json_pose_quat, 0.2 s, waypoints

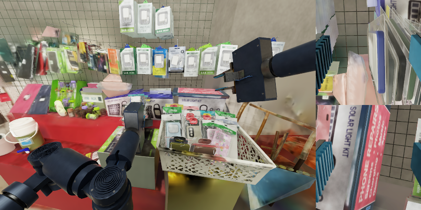R 567 -229 611, 88 26 -39, 38 10 92, 46. L 571 76 479, 100 -6 0, 0 1 -100, 45. Base. Camera 138 3 690, 93 1 -38, 2 -100 0
{"right": {"position": [0.567, -0.229, 0.611], "rotation": [0.327, 0.504, 0.666, 0.443], "gripper": 0.046}, "left": {"position": [0.571, 0.076, 0.479], "rotation": [0.486, -0.483, 0.518, -0.512], "gripper": 0.045}, "base": [0.000, 0.000, 0.000]}

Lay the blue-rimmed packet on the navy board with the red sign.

{"right": {"position": [0.567, -0.229, 0.610], "gripper": 0.045}, "left": {"position": [0.585, 0.081, 0.478], "rotation": [0.495, -0.498, 0.504, -0.503]}}
